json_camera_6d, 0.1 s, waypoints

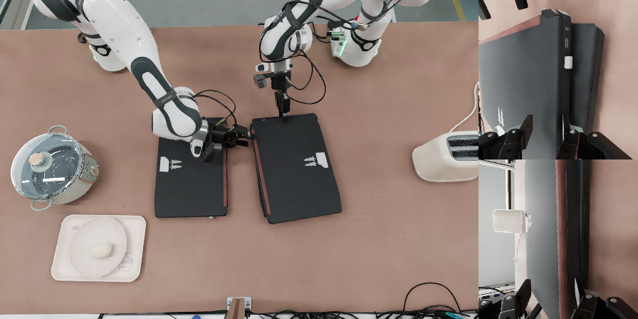R 38 -71 1062, 90 15 41, -43 38 82, 57. L 172 -163 1106, 13 91 40, -10 -39 91, 41. Camera 1052, -2 -34 -94
{"right": {"position": [0.038, -0.071, 1.062], "rotation": [0.035, 0.915, -0.402, -0.433, 0.376, 0.819], "gripper": 0.057}, "left": {"position": [0.172, -0.163, 1.106], "rotation": [-0.986, 0.161, -0.043, -0.104, -0.392, 0.914], "gripper": 0.041}}

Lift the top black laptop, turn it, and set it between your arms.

{"right": {"position": [0.042, -0.066, 1.066], "rotation": [0.039, 0.916, -0.399, -0.432, 0.376, 0.820], "gripper": 0.057}, "left": {"position": [0.172, -0.152, 1.115], "rotation": [-0.986, 0.162, -0.043, -0.106, -0.405, 0.908], "gripper": 0.040}}
